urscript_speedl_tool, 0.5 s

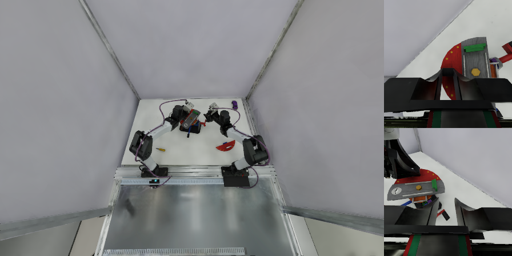R 101 770 566, -62 15 77, 76 -12 64, 42. L -77 793 589, 36 45 82, 77 36 -53, 26. Camera 970, -2 87 49, 100 2 0

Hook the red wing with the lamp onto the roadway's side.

speedl(in_tool([0.000, 0.000, 0.000, 0.00, 0.00, 0.00]), a=5) # right
rq_move(134) # right
speedl(in_tool([0.001, 0.001, 0.000, 0.00, 0.00, -0.01]), a=5) # left
rq_move(255) # left
